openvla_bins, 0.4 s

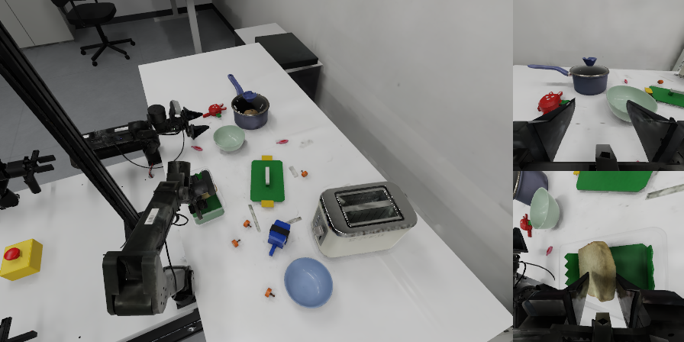R -194 82 877, 13 11 99, 37 92 -15, 39. L -223 -210 1076, 91 -21 34, 39 68 -61, 88. Camera 798, 0 -63 -78

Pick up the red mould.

137 131 117 109 110 128 115 128 128 128 128 128 128 255
